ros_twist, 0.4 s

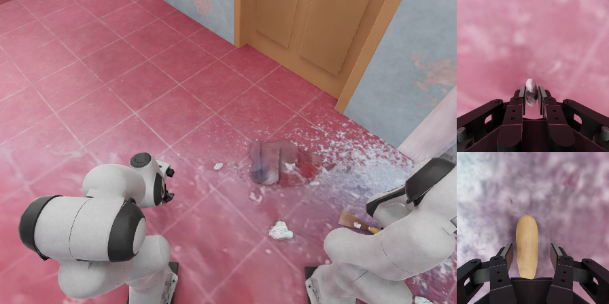R 196 -593 30, -1 1 -100, -90 44 2, 48. L 300 337 97, 0 -1 -100, -31 -95 1, 16. Camera -146 27 1191, 53 3 -85, 3 -100 -1

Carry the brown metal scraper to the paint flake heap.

right_twist: {linear: {x: 0.001, y: 0.001, z: 0.001}, angular: {x: 0.00, y: 0.01, z: 0.00}}
right_gripper: {position: 0.000}
left_twist: {linear: {x: 0.031, y: -0.124, z: 0.012}, angular: {x: -0.01, y: 0.01, z: -0.37}}
left_gripper: {position: 0.000}
